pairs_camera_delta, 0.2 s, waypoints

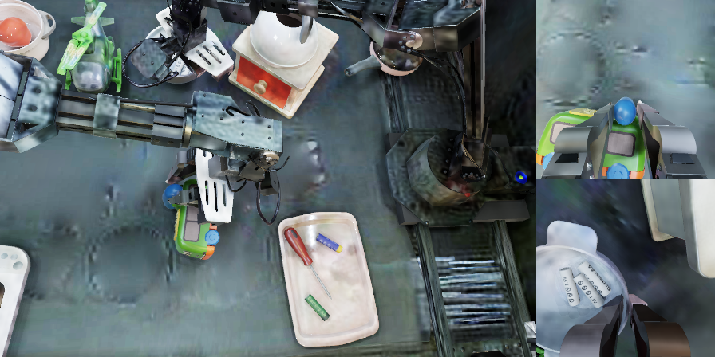R -134 -202 767, -19 34 92, 68 72 -12, 3. L -150 18 654, -67 30 68, -11 -94 31, 22. Camera 713, 17 -34 -92

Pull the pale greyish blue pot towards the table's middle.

R: position x=+2 y=-1 z=+1 rotation rx=-0.1 ry=+0.5 rz=+0.0 grip=-3 | L: position x=-1 y=+5 z=-2 rotation rx=+0.1 ry=+0.5 rz=+0.4 grip=-22
